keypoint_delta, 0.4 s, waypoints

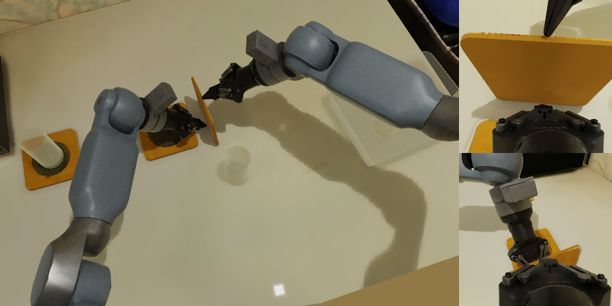R -59 822 486, -72 69 5, 6 -1 100, 0. L -69 966 483, 55 79 27, 44 0 -90, 0. Camera 976, 0 92 38, 100 0 0

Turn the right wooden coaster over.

R494508494504504500504504500 L487437495500501500500501500
